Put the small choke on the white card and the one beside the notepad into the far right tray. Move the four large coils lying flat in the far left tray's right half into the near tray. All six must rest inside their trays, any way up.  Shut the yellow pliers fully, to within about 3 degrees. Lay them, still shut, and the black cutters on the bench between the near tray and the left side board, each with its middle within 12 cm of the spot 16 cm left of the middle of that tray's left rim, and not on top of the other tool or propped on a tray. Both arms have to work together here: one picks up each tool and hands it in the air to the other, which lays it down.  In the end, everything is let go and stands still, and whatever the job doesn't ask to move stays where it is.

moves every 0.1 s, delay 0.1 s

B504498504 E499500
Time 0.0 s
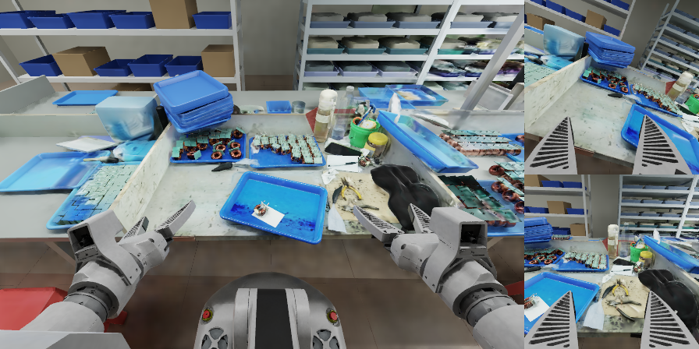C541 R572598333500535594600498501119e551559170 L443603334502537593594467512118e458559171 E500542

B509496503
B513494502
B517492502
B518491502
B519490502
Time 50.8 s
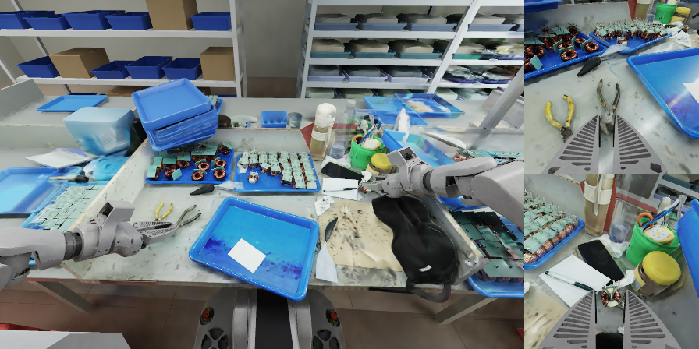C540 R596631387491569572592478533047e608585247 L428644348546565561580499440023e385559215 E500542

R503500501e505496500 L499500500500500501529
R502501500 L500500500500500501525
R501502499 L499501499500500501505
R501501499 L498502499
L499502499
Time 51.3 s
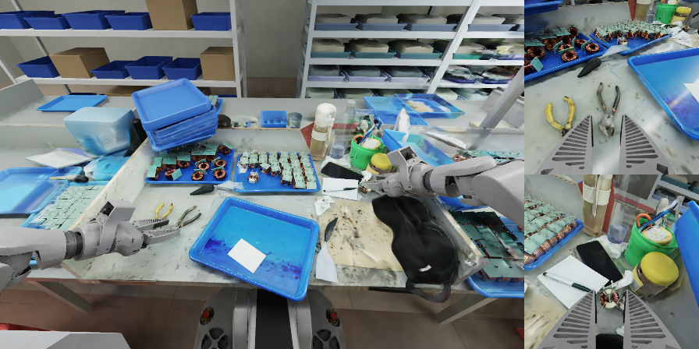C540 R596631388491569572592478532047e609585247 L428644349546564561580500440050e385559215 E500542

hold
hold
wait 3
L498487497
L495474494
L499470498499499498500
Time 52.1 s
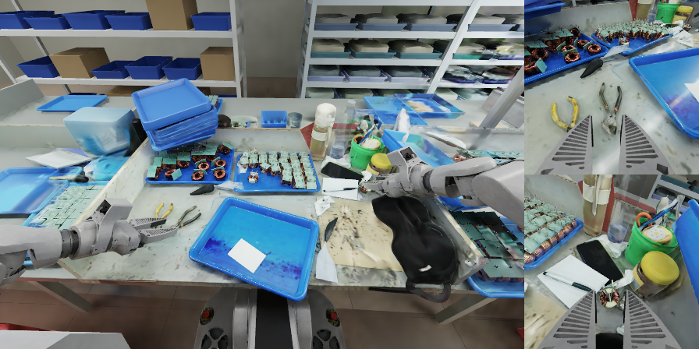C540 R596631388491569572592478532047e609584247 L426640348544565562580501441050e385558215 E500542

L502472502499497498500
L504480517500495498510
L506489528500492498510
L507492535500492498506
L507493536500492498500
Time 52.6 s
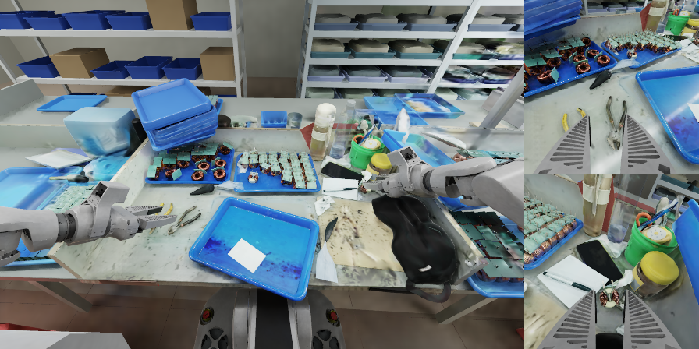C540 R596631388491569572592478532047e609584247 L426632354540565564586498449058e385559217 E500542

L506494538501492498500
L506494538501491498500
L505493538501491498500
L506492538501492498500
L506493538501491497500
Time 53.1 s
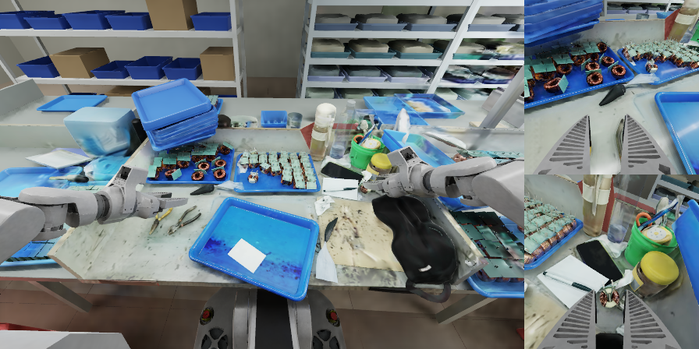C540 R596631388491569572592478532047e609584247 L429633371531565569593495462059e388569231 E500542

L506493537501491497500
L507493537500492497500
L508493537500492497500
L506492525501495498500
L506493521501496498500
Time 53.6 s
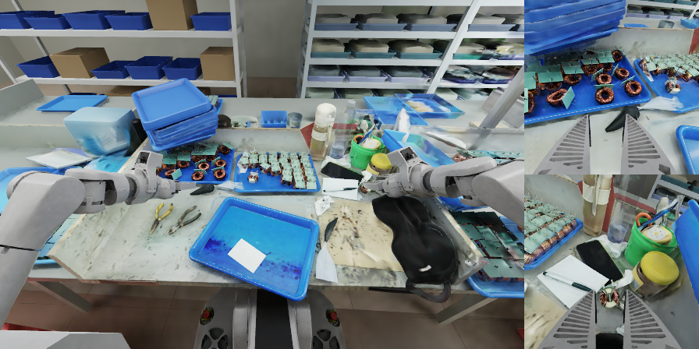C540 R596631388491569572592478532047e609584247 L431632387523565573597492477059e395579246 E500542

L505498522500495498500
L506497522500495498500e506503520
L504496514501497499500e499497512
L501494513501497499500
L502496513501497499500
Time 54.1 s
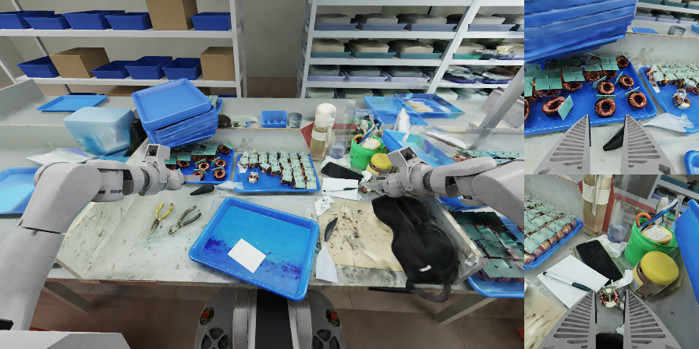C540 R596631388491569572592478532047e609584247 L433632395518565574598491484059e398581253 E500542

L505497512
L504497510500498499500e499497509
L501496510
L500495510501498499500
L501496509
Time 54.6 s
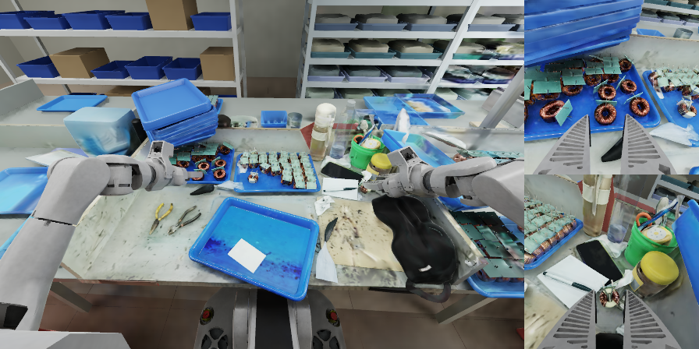C540 R596631388491569572592478532047e609584247 L433632399516565574599490488059e399581258 E500542

L504496508e498496506
L503496509501499499500e496495506
L500495507
L500495504
L501496503
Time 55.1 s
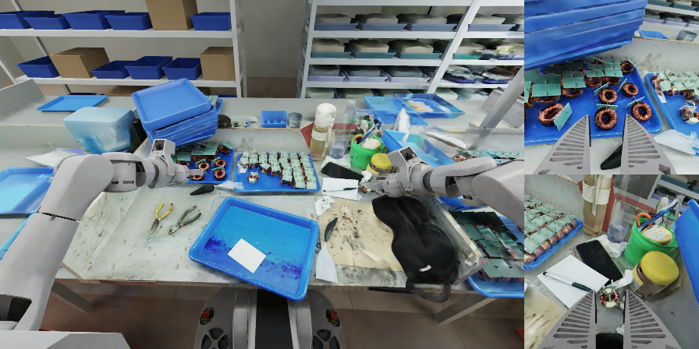C540 R596631388491569572592478532047e609584247 L434632401515565574599489490059e399581260 E500542

L501496503
L502496503
L502496503
L501498502
hold
hold
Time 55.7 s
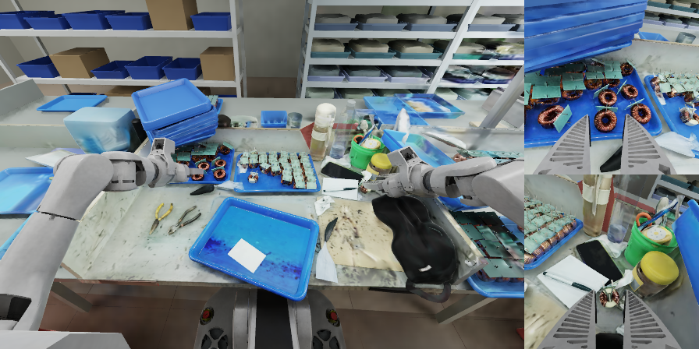C540 R596631388491569572592478532047e609584247 L434631402515565575599489490059e399581260 E500542

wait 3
R500508504 L500507505500499500500
R501513507499501500500 L501513509501498500500
R501511510 L499513510
R501503509 L499507506
R500503506 L499506505
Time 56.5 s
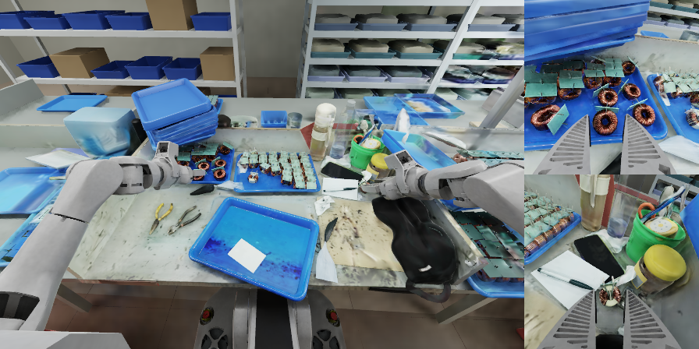C540 R597636389492570571592479532047e608585249 L435636405514564575599489491059e400581261 E500542

R499505505 L499507504
R499505505 L499507504500499501500
R499503505 L499506503
R499503505 L499505503
R499503505 L498505503
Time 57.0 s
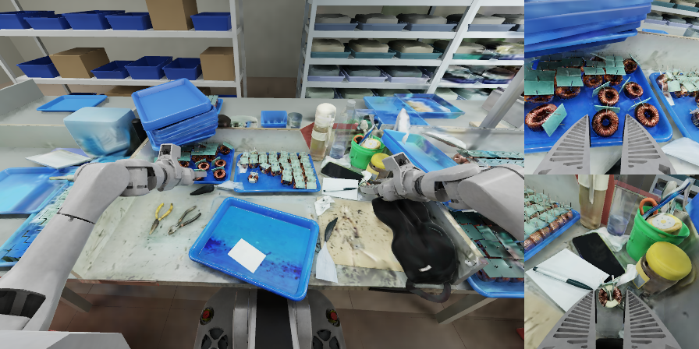C540 R597639390492570571592479532047e607586249 L435639407513564576599489492059e401581262 E500542

R499502505 L500505503
R499502504 L500505503
R499501504 L500503502
R499499503501500500460 L499501501500500500460
R499498503501500500460 L499500501500500500460
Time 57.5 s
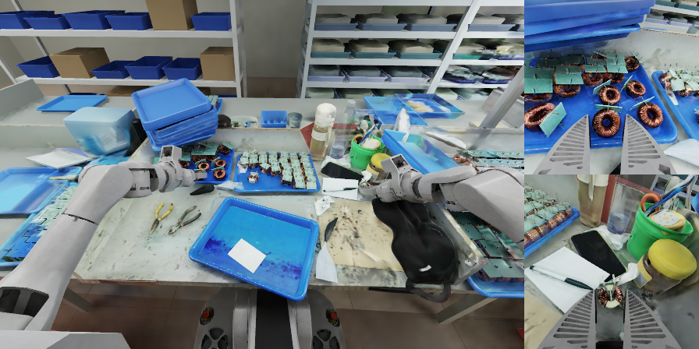C540 R597641391492570571592478531042e607586249 L435641408513564576599489492054e401581263 E500542

R499500501500500500463 L499500501500500500460
R499499501500500500464 L499500500500500500460
R499499501500500500464 L500500500500500500460
hold
hold
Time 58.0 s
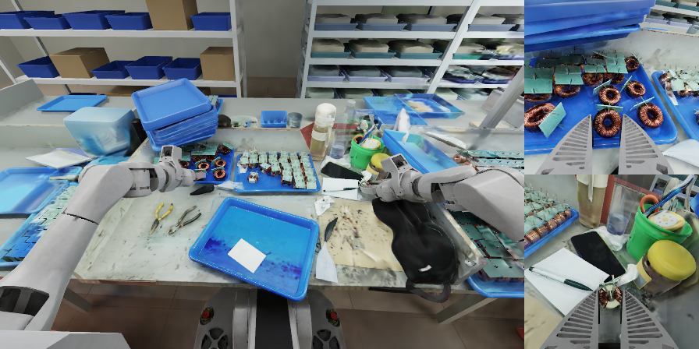C540 R597640392492570571593478531036e607586250 L435641408513564576599489492048e401581263 E500542

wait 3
R500486500 L499491496
R500471500 L498482491
R499462502 L500480488
R498463501 L501481487
R489467500501497500490 L504483485
R481471499501495500490 L508485484500501500490
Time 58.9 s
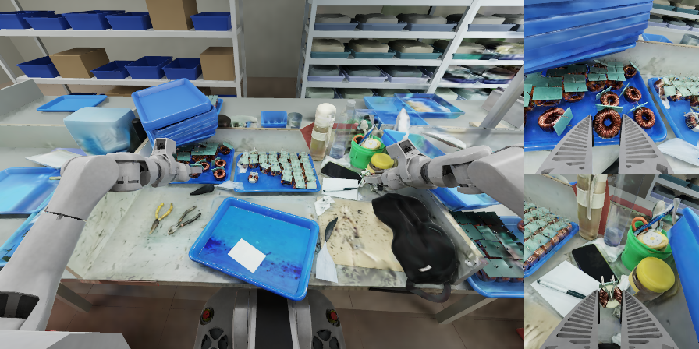C540 R596627392492570571592478532036e609583254 L434631404513564576599489492048e400581260 E500542

R472482498500493501490 L514491481499503500490e493496490
R467490498500492500490e509490504 L517496480499503500490e490494489
R463497497500491500490e509490503 L515500481500503501490
R467494499502491500490 L517501482500504500490
R465495499501491500490 L519502481500504500490
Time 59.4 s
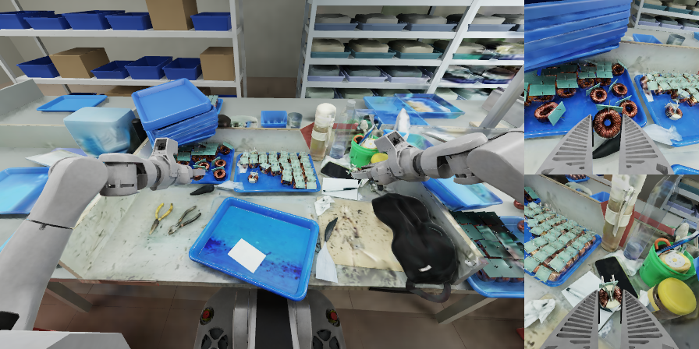C540 R581621390483570570588478543036e612580257 L440627395516564575599490488048e398581255 E500542

R462497499500492500490 L518501481500503500490
R464494502501494500490 L519502480499503500490e492493490
R465495502501495500490 L519502480499503500490e490491491
R465496503501496500490e495500514 L516501482500503501490
R466495505501497500490e493500516 L518502482500504500490
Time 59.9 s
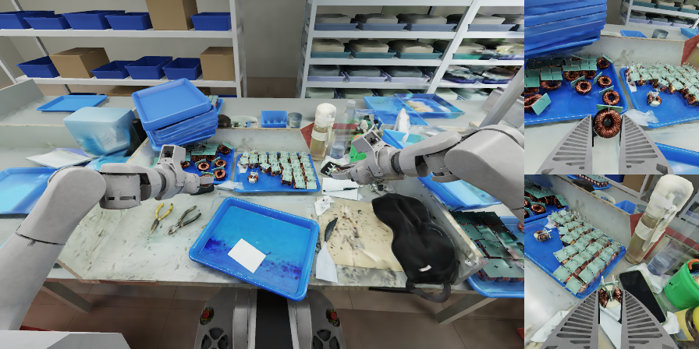C540 R563621390475570567582478553036e609581261 L449627386520564574598490482048e396579250 E500542

R466495506 L520502481500504499490
R464495506 L520501481500503500490
R462496506 L519501481500503500490e494494492
R462496507e478507519 L520502480499504499490e492492493
R464497509501501501490e475507519 L517502481499504500490
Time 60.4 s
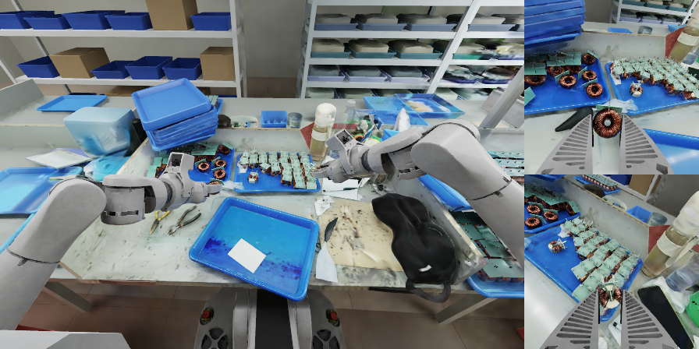C540 R545621392474570567580477555036e601584270 L458627377525564573597490476048e394579245 E500542

R466498509500502501490 L518501481500503500490
R463500508500503501490 L519502481500503500490
R462500508 L519502481499503500490
R462500507500502501490e475500518 L518501482500503500490
R464499508500503501490 L520502480499504500490e496495494
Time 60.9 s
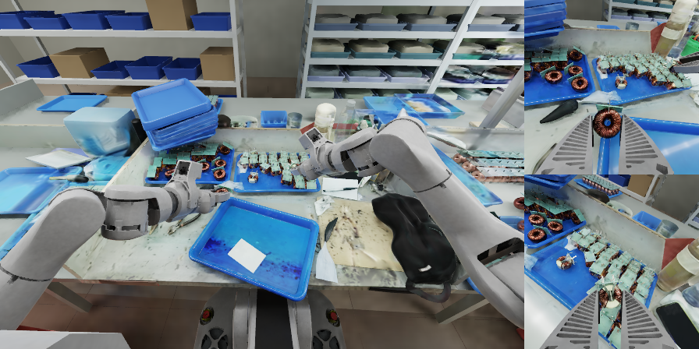C540 R528622396476569568583477552036e585588278 L466627368528564571595490471048e394578242 E500542

R466496511500503501490 L519503480499504500490e495494494
R462499507500502501490e471498515 L518502482500503500490
R466505507 L517508483500503500490
R467510507500502502490 L515512485
R480517506 L510516489500502499490
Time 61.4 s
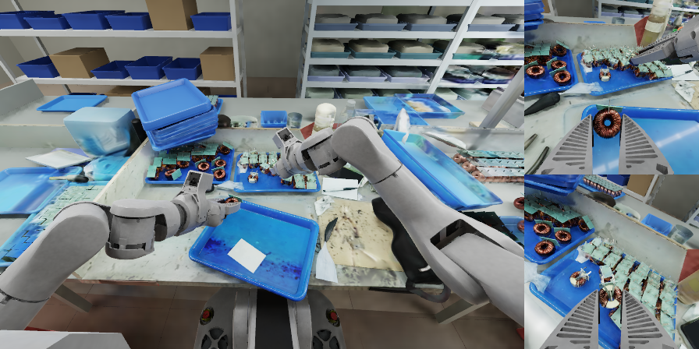C540 R511624400479569569585477548036e574588284 L475630360532564569593491466048e393577239 E500542

R489521503e506499501 L506517493
R496521502e513497501 L502517495
R504510505 L502510497
R503508503 L501508499
R501511501 L501508499
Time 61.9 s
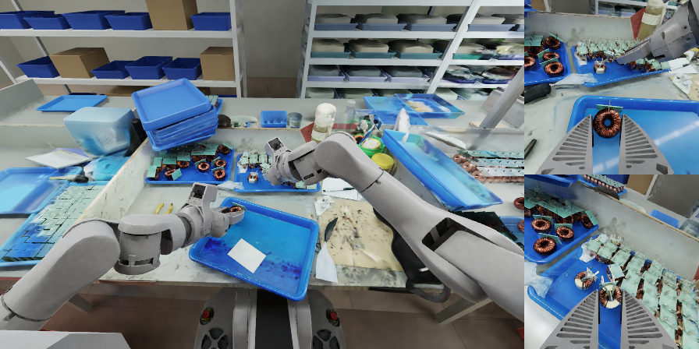C540 R506632401479569570585478547036e574588285 L477636357534564569593490464048e393577236 E500542

R502512501e509497502 L501508499
R502510500e510496503 L501507499
R504505503 L501506499
R502505502 L500505499
R501506500 L500505499
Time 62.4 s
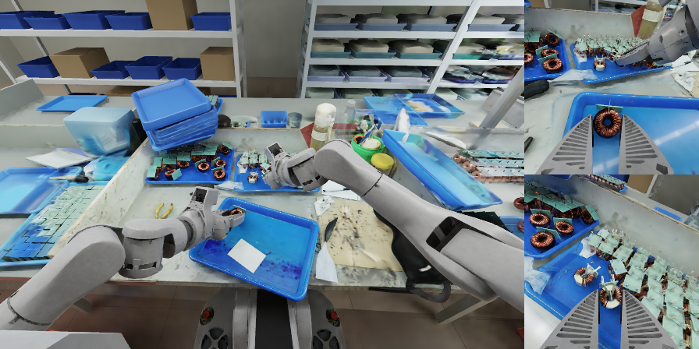C540 R506636401479569570585478547036e576587285 L477639357534564569593490464048e393577236 E500542

R502506501 L501505499
R502507501e506497502 L501505499
R501506500e506497503 L501504499
R503501502500501500518 L501502499500500500514
R502500501500501500518 L501501499500500500512
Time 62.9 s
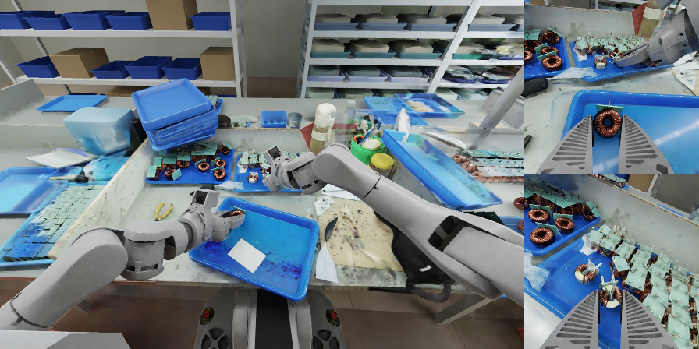C540 R506639401479569570585478547036e578587285 L477641357534564569593490464048e393577236 E500542

R501501500500500500517 L501501499500500500512
hold
hold
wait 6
R500486498 L499488499
R501471497 L499477498
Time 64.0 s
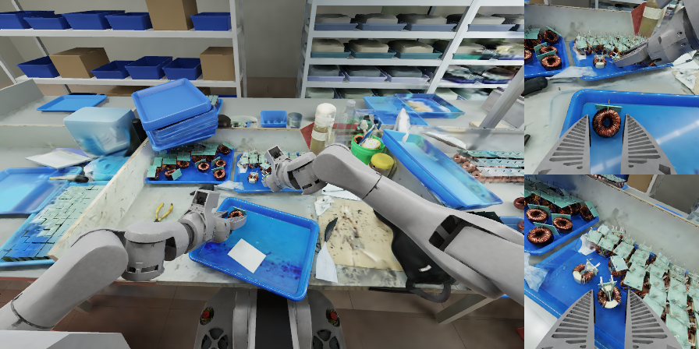C540 R506638401480569570585478547052e578586285 L477640357533564569593490464059e393577236 E500542

R507464496 L499473499
R510467492500500501500 L498473501499499500500
R519478486500500503500 L494478512500496499500
R528490481500499503500e539496485 L493484520500493499500
R532498479500499503500e547493480 L490492525500492499500
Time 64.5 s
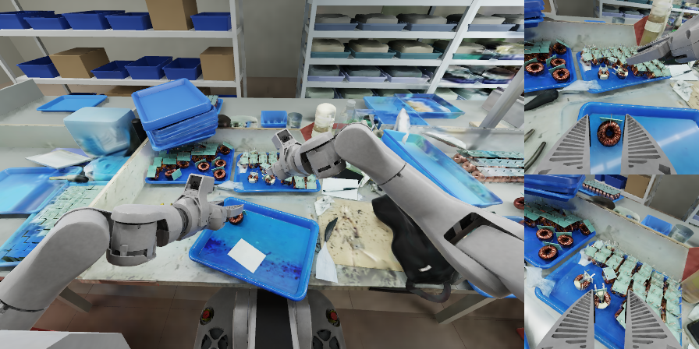C540 R511623397477568570586481547052e583585284 L474629359530564570594490469059e394578238 E500542

R536496483501500503500 L492497527500492498500
R535498481500500503500 L490500527500492498500
R534500479500500503500 L491499527500492498500
R533500479500500503500 L490499528500491498500
R532501478500499503500 L492498528500491498500
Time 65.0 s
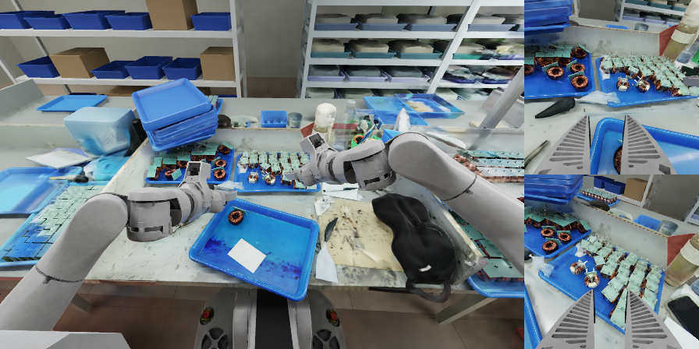C540 R527619388471565570587486548052e604580272 L468629372520564574598488484059e401585245 E500542

R532501478500499503500 L492498528501492498500
R534502477499499503500 L492497529501492498500
R533503476499499503500 L489498529500491498500e523513518
R532504476499500503500 L490498529500491498500e526514517
R531506474498499503500 L491499527500491498500
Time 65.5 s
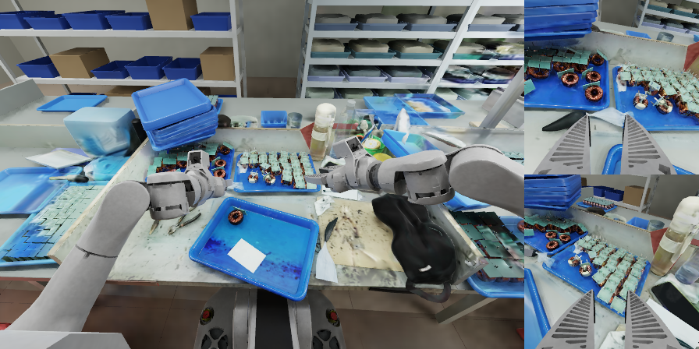C540 R542615380465561571587492549052e621569255 L463629386509564576599486500059e409590254 E500542

R531507473498499503500e516476457 L492499527500492498500
R519514479e501502471 L496498518501495498500
R517523476495500501500 L496497516501495499500e519507509
R520506484499500502500 L495499517500495499500e523508510
R520509482e493513470 L499500516500496498500
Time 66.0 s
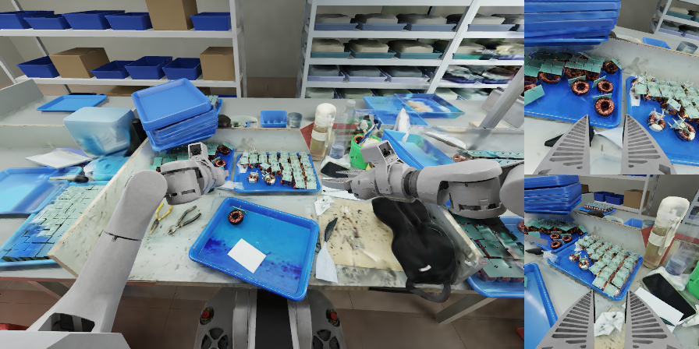C540 R553613372461559571586496551052e627561239 L458630396500564577598485512059e418593260 E500542

R512512486497500501500e492516481 L500499510
R509507490498500502500 L500498509500498499500
R512500494 L499498510500497499500e517505507
R512504492 L498498510e519505505
R510504493 L503500507500499498500
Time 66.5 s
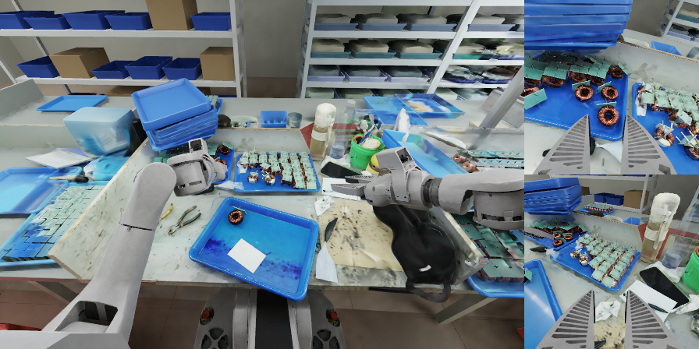C540 R559614367459558570586499551052e624565230 L456630401496564577597484518059e424595264 E500542

R509503494499500501500 L502500506
R508503495 L500499506500499499500
R509503497 L499498506e512502504
R508501497 L499498506500498500500e514503503
R508501497 L504500504
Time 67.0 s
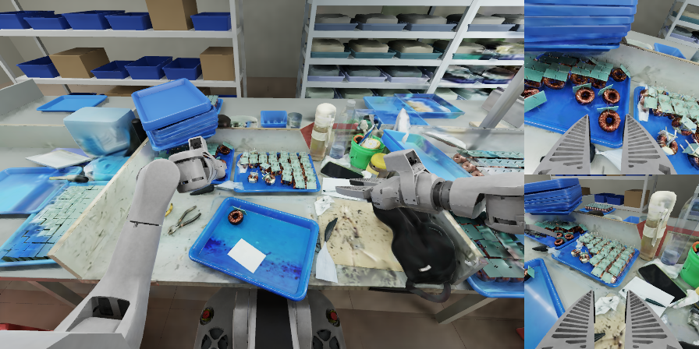C540 R562614365458558570586501551052e624565227 L455630404495564577596483521059e428596265 E500542

R506503497 L502500503
R504503498
R503502499 Le505501500
R503501500 L501499501e505502500
R503501500 L503499500
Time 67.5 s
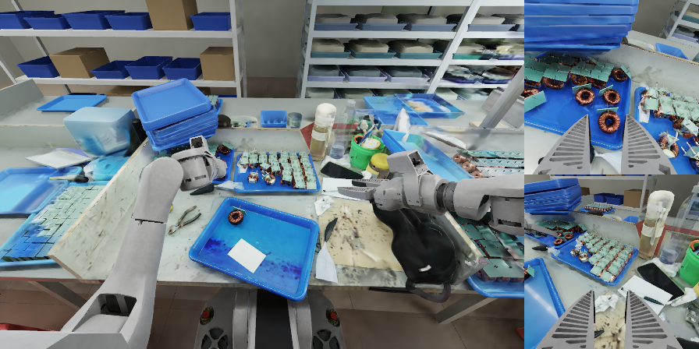C540 R563614364458558570586501551052e624565226 L455631404494564577596484521059e431597266 E500542

R503501500 L501498501
R502501499
hold
hold
hold
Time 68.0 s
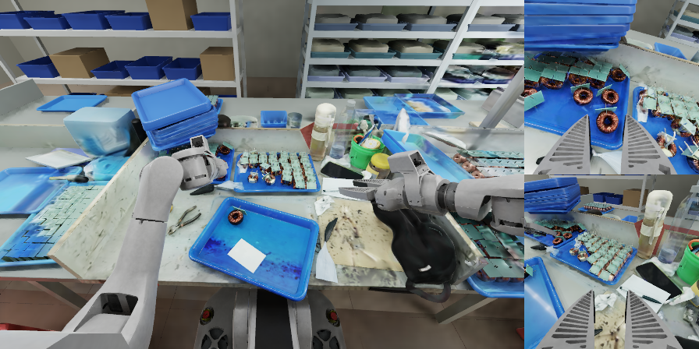C540 R564614364459558570586500551052e624565226 L455630405495564577596483521059e431597266 E500542

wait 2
L500508505
L500514510501500499500
L500514510
L498508506
L499507504
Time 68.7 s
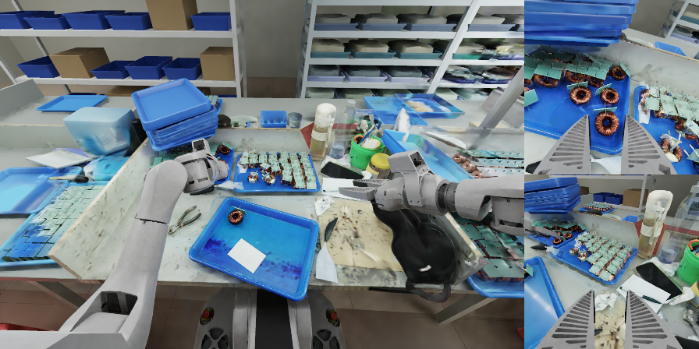C540 R564614364459558570586500551052e624565225 L456634407495564577596482521059e430596267 E500542

L499508505
L499508504e504501500
L499506504e505502500
L502507502
L501507502
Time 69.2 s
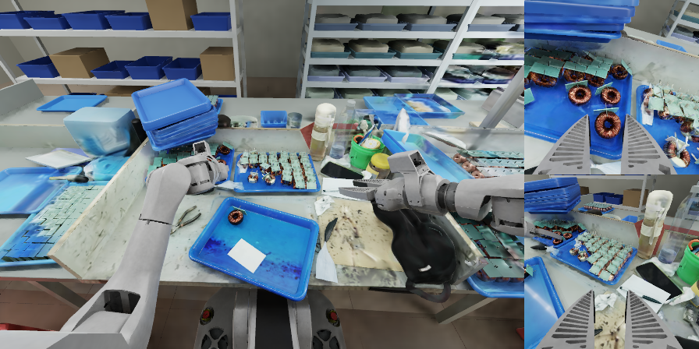C540 R564614364459558570586500551052e624565225 L455638409495563577596482521059e431596267 E500542

L501505503
L500505503
L499503502
L500501501500501500460
L500500501500501500460
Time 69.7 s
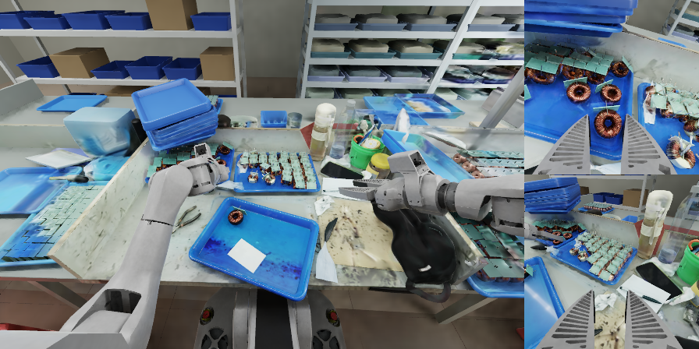C540 R564614364459558570586500551052e624565225 L455640410496564577596482520053e431596267 E500542

L500501500500500500460
L501501500500500500460
L501501500500500500460
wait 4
L500488494
L501475488
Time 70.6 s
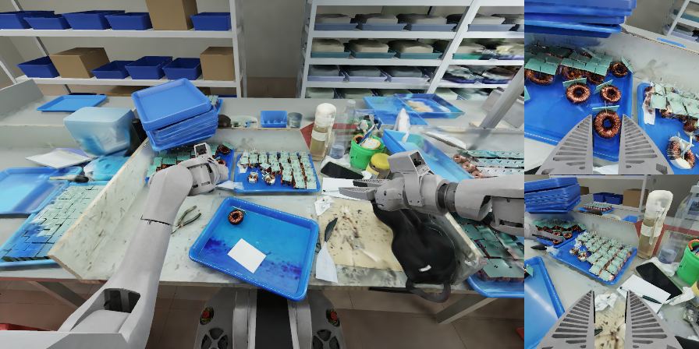C540 R564614364459558570586500551052e624565225 L455639410496563577596482520047e431596267 E500542

L503471484
L507473481500502500490
L512482476500505500490
L516490473500507500490
L518498471499507500490
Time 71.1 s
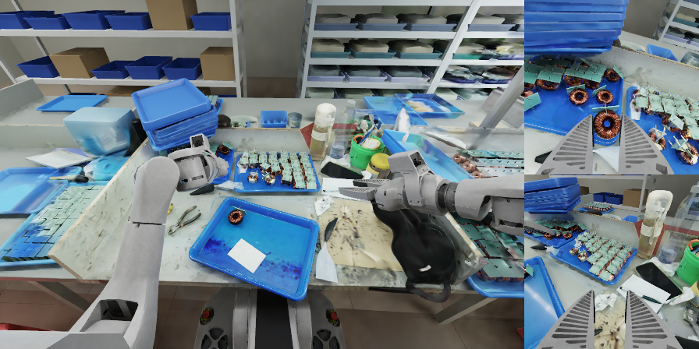C540 R564614364459558570586500551052e624565225 L459627401499563578597482516047e432598263 E500542

L518501471499508500490e498505479
L519502471500508500490
L520502470500508501490
L521503470499509501490
L521503470499509500490
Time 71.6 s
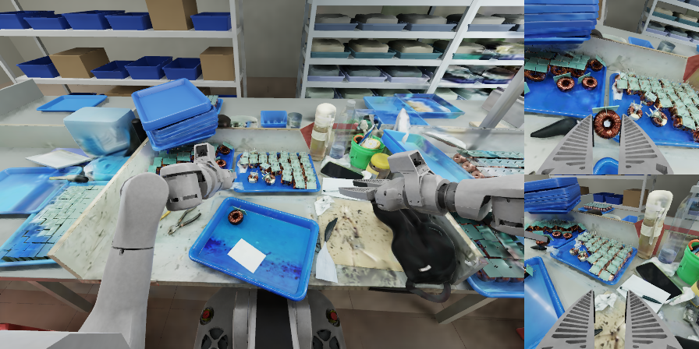C540 R564614364459558570586500551052e624565225 L469626387510563577598482502047e430599253 E500542

L521503471500509500490e481497482
L521503470500509501490e478495483
L517502471500508501490
L517501472500507500490
L521501472499508500490
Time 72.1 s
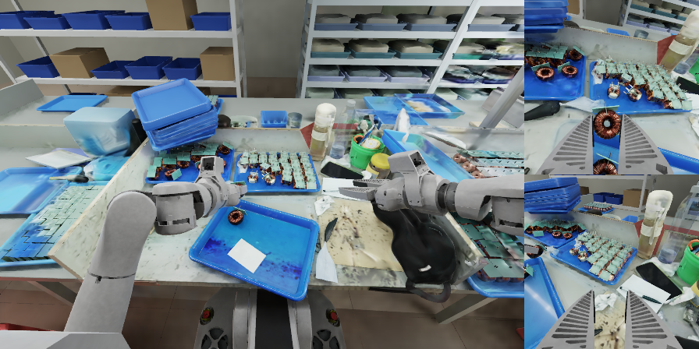C540 R564614364459558570586500551052e624565225 L479627373521563575598482487047e423598245 E500542

L522501471499509500490e476490490
L522501471500509500490e471487491
L515502473501507502490
L519502471500508501490
L519503472500508500490e478487493
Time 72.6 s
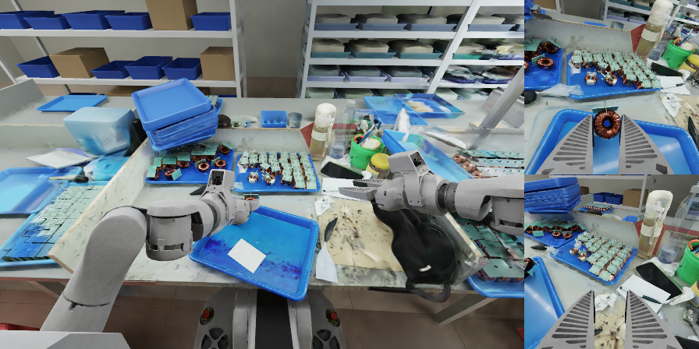C540 R564614364459558570586500551052e624565225 L490627359532563571595482473047e414594239 E500542

L511503484500505500490e479487499
L506511489500503501490
L506515491500503501490
L506517490500503500490
L501515495
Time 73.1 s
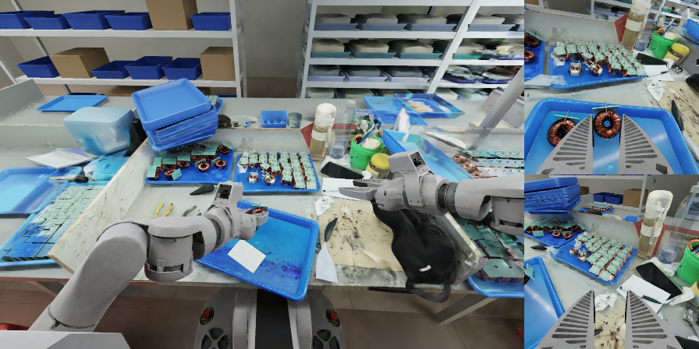C540 R564614364459558570586500551052e624565225 L496631351538563568592482465047e407590237 E500542

L499514497
L499512499
L500509500
L499507500
L499505500
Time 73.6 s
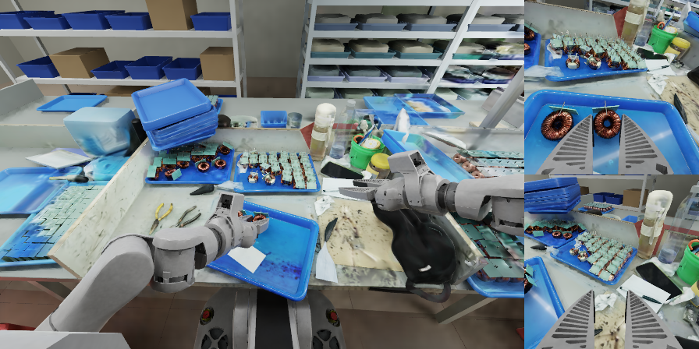C540 R564614364459558570586500551052e624565225 L497637350538563567592482465047e404588235 E500542

L499506500
L500506500
L499506500
L499503500
L499501500500500500514
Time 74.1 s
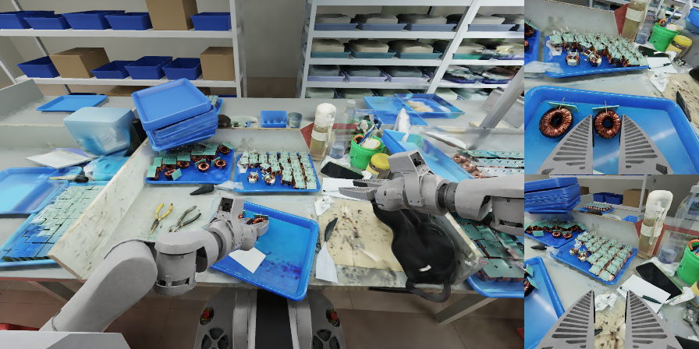C540 R564614364459558570586500551052e624565225 L497640350538563567592482465047e404587235 E500542

L500500500500500500514
L500500501500500500513
hold
hold
hold
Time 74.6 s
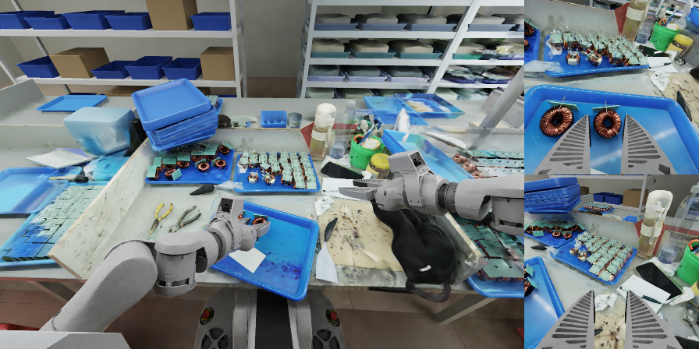C540 R564614364459558570586500551052e624565225 L497640350538563567592482465058e404587235 E500542

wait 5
L499486498
L498472497
L497467503500498500500
L494469508500497500500
L490479519501494500500
L486490527501491500500
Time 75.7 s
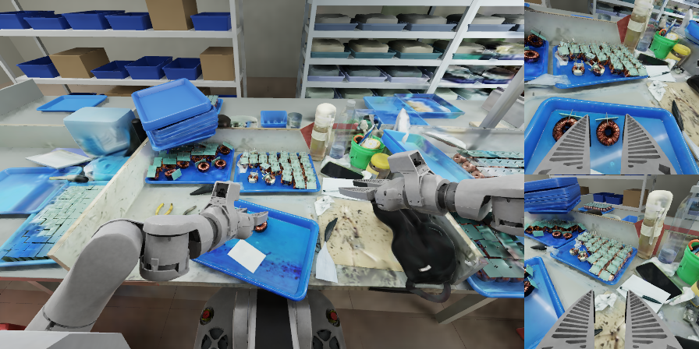C540 R564614364459558570586500551052e624565225 L494628352535564568593482468058e408590237 E500542

L485498529500490500500e511507517
L486500530500490499500e510506518
L484500532501490499500
L484500531500490500500
L483500531500490500500
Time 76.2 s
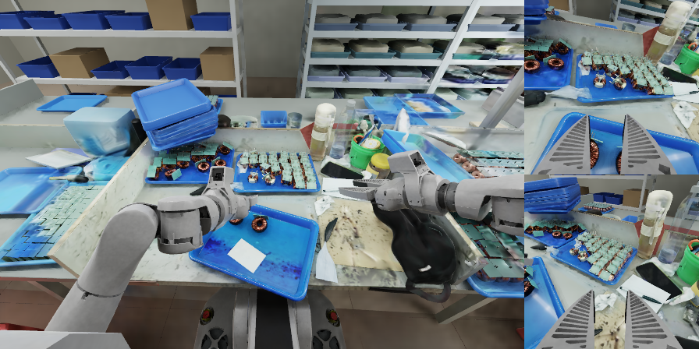C540 R564614364459558570586500551052e624565225 L485628366523564574597483485058e415594244 E500542

L485500531501490499500
L483500531501489499500e525509514
L484500531500489500500e529509515
L486501530500490499500
L485501530500490500500
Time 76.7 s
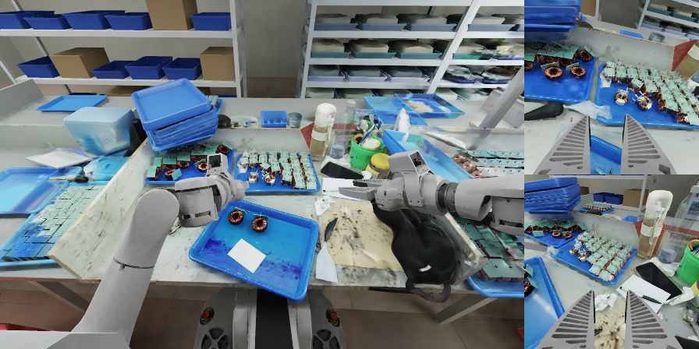C540 R564614364459558570586500551052e624565225 L477629382509564577599483503058e425598252 E500542

L483500531500490500500e527504518
L484499532501490499500e531504518
L488501529500491498500
L487500530500490499500
L482499532500489500500e527497522
